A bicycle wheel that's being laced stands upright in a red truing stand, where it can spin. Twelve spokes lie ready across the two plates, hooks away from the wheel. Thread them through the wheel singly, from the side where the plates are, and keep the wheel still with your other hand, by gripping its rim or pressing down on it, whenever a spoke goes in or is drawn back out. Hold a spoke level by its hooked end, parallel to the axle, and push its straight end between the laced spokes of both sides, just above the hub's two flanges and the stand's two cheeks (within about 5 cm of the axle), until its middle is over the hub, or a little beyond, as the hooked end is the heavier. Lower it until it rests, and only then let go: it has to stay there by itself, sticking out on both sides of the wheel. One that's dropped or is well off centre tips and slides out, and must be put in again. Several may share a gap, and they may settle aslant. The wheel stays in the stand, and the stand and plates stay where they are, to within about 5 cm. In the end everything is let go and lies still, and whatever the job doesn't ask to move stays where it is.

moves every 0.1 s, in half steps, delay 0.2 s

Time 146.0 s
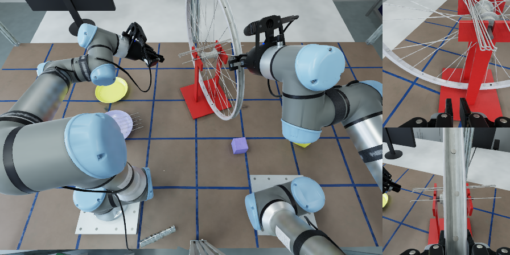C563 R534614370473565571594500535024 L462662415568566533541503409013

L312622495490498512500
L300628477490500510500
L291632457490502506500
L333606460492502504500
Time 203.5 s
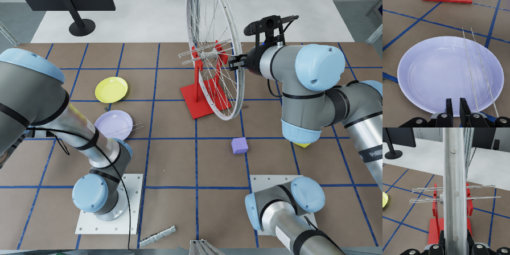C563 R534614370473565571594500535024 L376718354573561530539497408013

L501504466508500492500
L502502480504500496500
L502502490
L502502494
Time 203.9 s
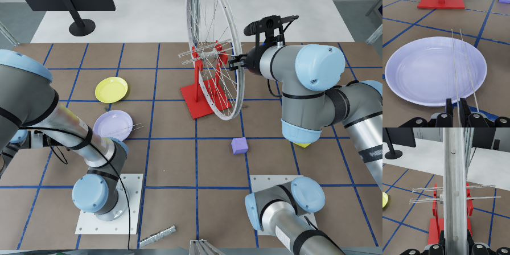C563 R534614370473565571594500535024 L375719348576557532539500408013

L504502498
L504502498
hold
hold
hold
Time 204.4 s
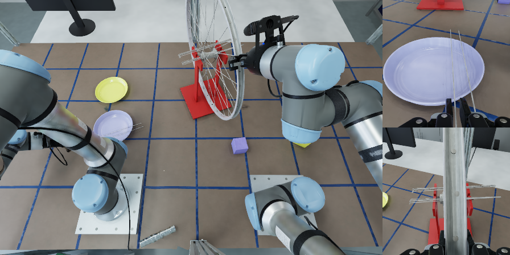C563 R534614370473565571594500535024 L375719348576556533539500408013

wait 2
L498510500
L498530500
L500540500
L500534500
L500524500
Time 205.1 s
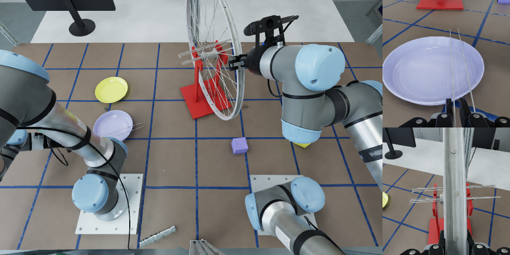C563 R534614370473565571594500535024 L376722348576556533539500408013

L500514500
L500506500
hold
hold
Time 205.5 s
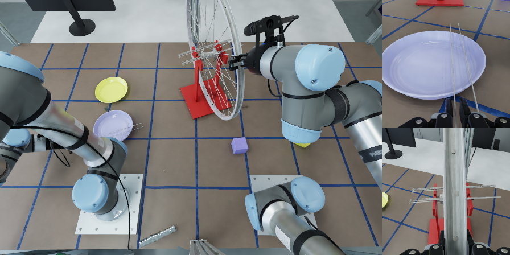C563 R534614370473565571594500535024 L376724347576556533539500408013

hold
hold
L500500502500500500487
L500500502500500500487
L500500502500500500487
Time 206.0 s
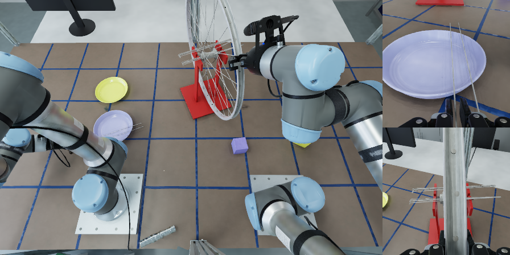C563 R534614370473565571594500535024 L376724347576556533539500408013

hold
L500500500500500500495
hold
hold
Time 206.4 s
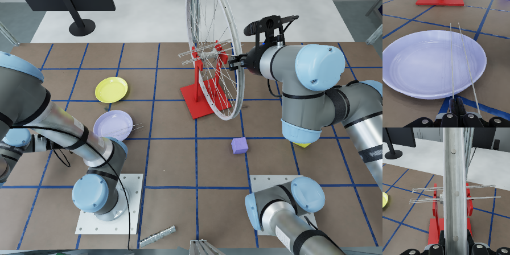C563 R534614370473565571594500535024 L376724348576556533539500408004

L500484510
L507442540
L525378584498500502496
L562302627
L560324611
L606268628498502502496
L589322593
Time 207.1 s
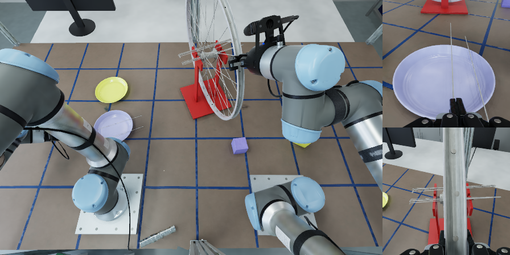C563 R534614370473565571594500535024 L380706360576557532539500408004

L643270598
L619322570
L673276565502504498496
L639328544
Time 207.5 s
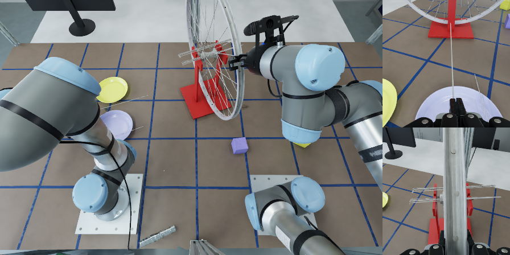C563 R534614370473565571594500535024 L394682372576557531539499408004

L678298531504504496496
L638348516
L656340504502504496496
L636366494
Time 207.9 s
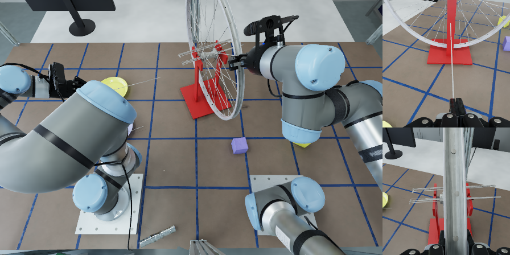C563 R534614370473565571594500535024 L410662376577556531537500407004

L602402492
L568436493
L538464495
L518482498
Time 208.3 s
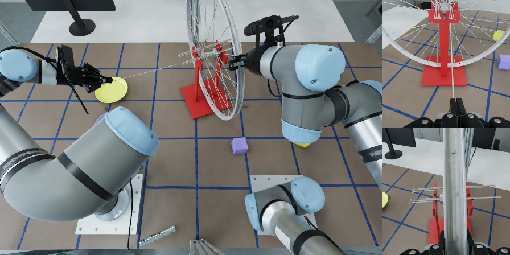C563 R534614370473565571594500535024 L426647376578555530536500407004

L508492498
L504496498
hold
hold
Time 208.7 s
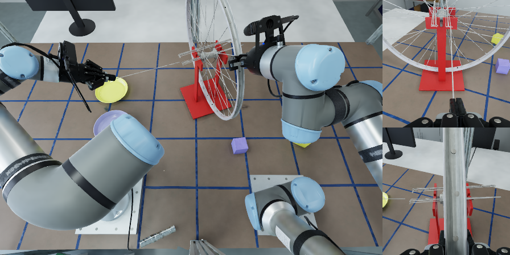C563 R534614370473565571594500535024 L427645376578555530536500407004

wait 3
L510500506
L520502510
L532502514
L540502515
L544502515
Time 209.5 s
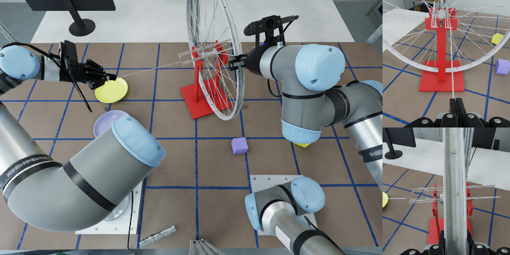C563 R534614370473565571594500535024 L429645376578555530536500407004

L546502515
L546502517
L544502515
L544502515
